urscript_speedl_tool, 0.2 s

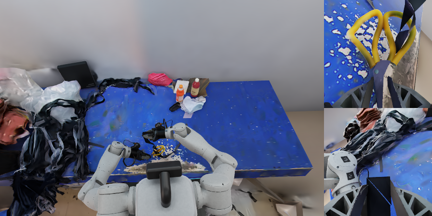R -141 1085 533, -95 31 9, 23 45 87, 32. L -111 1256 442, 82 57 3, 42 -57 -71, 22. Camera 1305, -1 82 57, 100 2 0

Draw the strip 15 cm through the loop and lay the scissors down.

speedl(in_tool([-0.054, 0.128, 0.101, -0.56, -0.24, 0.25]), a=5) # right
rq_move(255) # right
speedl(in_tool([-0.019, -0.020, -0.023, 0.46, -0.21, 0.11]), a=5) # left
rq_move(255) # left
